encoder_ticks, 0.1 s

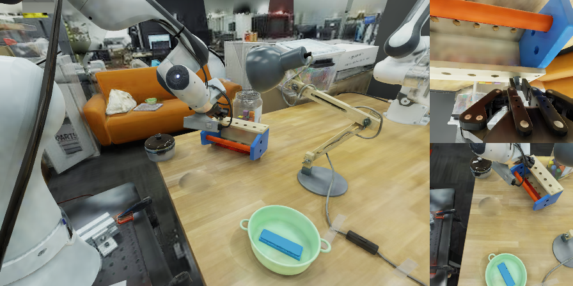R joints 78 39 -46 -120 148 155 -127, 586 333 140, 65 43 -63, -55 84 1, 19. Camera 165 -338 455, 44 75 -49, 85 -53 -5
2931,2488,1527,686,3735,3812,604,19

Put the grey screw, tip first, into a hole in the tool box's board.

2935,2490,1524,685,3742,3810,595,0
